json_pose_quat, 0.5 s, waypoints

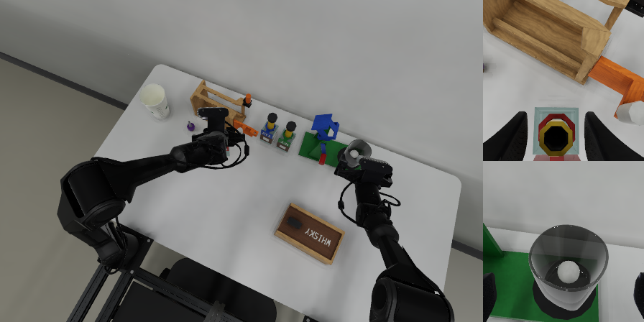R 508 -232 108, 84 16 -52, 18 -98 0, 99. L 407 187 130, 52 24 -82, 43 -90 1, 38. Camera 109 -19 869, 31 14 -94, 42 -91 0
{"right": {"position": [0.508, -0.232, 0.108], "rotation": [0.044, -0.867, -0.080, -0.490], "gripper": 0.099}, "left": {"position": [0.407, 0.187, 0.130], "rotation": [0.060, -0.930, -0.211, -0.294], "gripper": 0.038}}

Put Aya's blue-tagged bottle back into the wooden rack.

{"right": {"gripper": 0.100}, "left": {"position": [0.398, 0.171, 0.162], "rotation": [0.056, -0.934, -0.194, -0.295], "gripper": 0.044}}
